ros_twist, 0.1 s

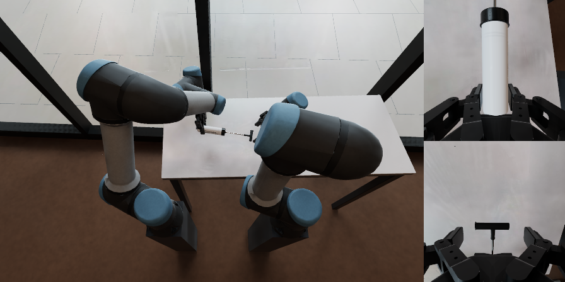R 377 -144 107, 6 40 -91, -99 17 1, 85. L 425 104 72, -43 -13 -89, -90 17 41, 33. Camera -188 36 1086, 47 2 -88, 1 -100 -2

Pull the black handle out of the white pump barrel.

right_twist: {linear: {x: -0.005, y: -0.021, z: 0.044}, angular: {x: 0.00, y: 0.00, z: 0.00}}
right_gripper: {position: 0.085}
left_twist: {linear: {x: 0.000, y: 0.000, z: 0.000}, angular: {x: 0.00, y: 0.00, z: 0.00}}
left_gripper: {position: 0.000}
